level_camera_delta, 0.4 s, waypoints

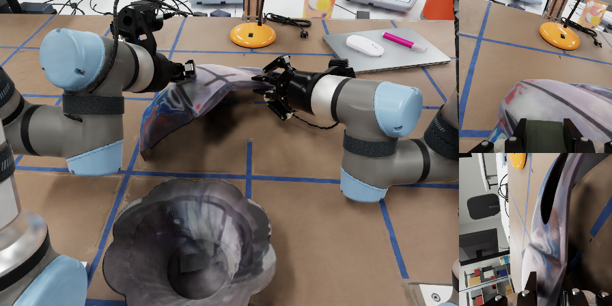R 61 394 572, -61 34 71, 13 93 -34, 22. L -104 382 587, 33 57 76, 94 -31 -17, 38. Camera 481, -1 73 68, 100 1 0

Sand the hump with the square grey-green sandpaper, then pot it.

R501502499499500500478 L494503496500501499463
